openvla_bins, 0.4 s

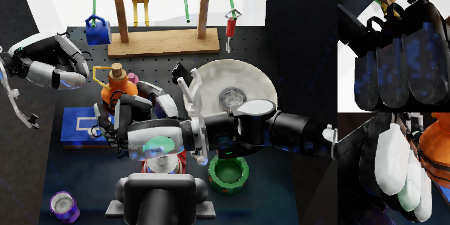R -81 -23 781, -55 -49 68, 83 -43 36, 61, tips 19 111 78, 23 26 87, 22 75 6, 41 72 -3, 58 70 -12. L -158 -66 840, 90 11 -41, 39 -63 67, 0, tips 28 -84 73, 29 -62 78, 13 -78 8, 31 -76 -3, 47 -74 -13. Camera 859, -1 -48 -87

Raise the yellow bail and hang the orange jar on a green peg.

124 124 138 137 126 134 122 128 128 128 128 128 128 128 128 128 128 128 128 128 128 128 128 128 128 128 128 128 0 128 128 128 128 128 128 128 128 128 128 128 128 128 128 128
